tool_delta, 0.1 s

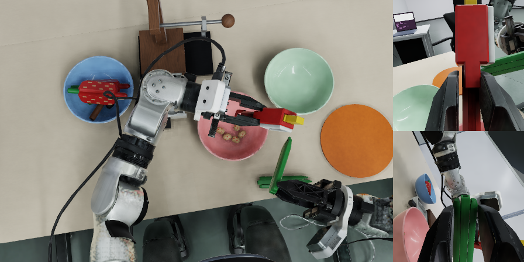R 132 662 37, -95 -15 29, 22 -95 21, 22. L 106 652 147, 97 3 -26, -26 11 -96, 15. Camera 816, 0 98 19, 100 0 0

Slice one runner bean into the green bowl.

R538517514474517475495 L506493517498515487485
